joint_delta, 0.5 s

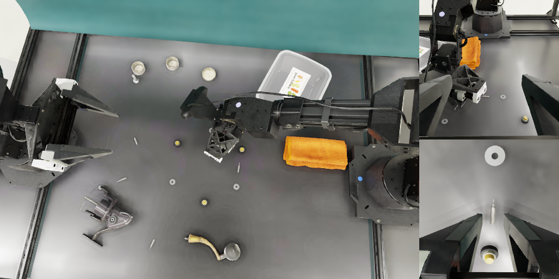R joints -11 25 8 -1 57 17, 79 -43 18, 1 0 -100, 89 -45 1, 18. L joints 0 -54 66 0 -6 0, -3 174 286, 0 -99 -11, -100 0 1, 61. Camera -118 -21 722, 26 4 -96, 10 -99 -1

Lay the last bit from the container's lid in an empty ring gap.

R433365550501585252502
